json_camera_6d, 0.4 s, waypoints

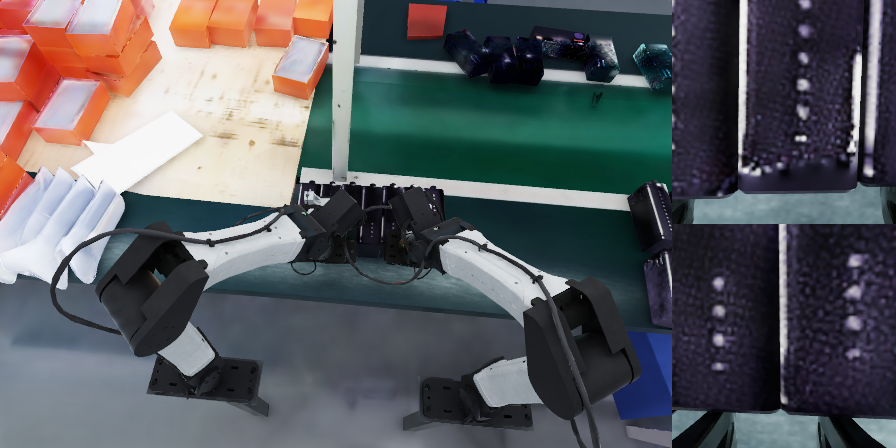R 138 58 878, -10 12 99, 99 13 9, 41. L -26 52 880, 8 12 99, 100 0 -8, 95. Camera 858, 1 -48 -88
{"right": {"position": [0.138, 0.058, 0.878], "rotation": [0.121, -0.984, 0.128, 0.987, 0.133, 0.089], "gripper": 0.041}, "left": {"position": [-0.026, 0.052, 0.880], "rotation": [0.009, -0.993, 0.120, 0.997, 0.000, -0.076], "gripper": 0.095}}

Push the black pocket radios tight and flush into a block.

{"right": {"position": [0.140, 0.062, 0.879], "rotation": [0.100, -0.985, 0.137, 0.990, 0.112, 0.083], "gripper": 0.041}, "left": {"position": [-0.018, 0.054, 0.882], "rotation": [0.028, -0.990, 0.139, 0.994, 0.013, -0.109], "gripper": 0.096}}
